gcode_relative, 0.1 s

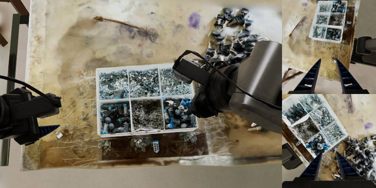R 417 -151 108, 23 18 -96, 83 -55 9, 47. L 381 216 133, 21 -50 -84, -97 -21 -11, 48. Camera 203 11 830, 30 -2 -95, -6 -100 0

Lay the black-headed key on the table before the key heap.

T1 G91 G1 X0.1 Y3.8 Z0.3 A-0.6 B0.7 C0.6 S42.9
T2 G91 G1 X-0.9 Y-1.2 Z-0.2 A0.6 B0.3 C-0.6 S43.1
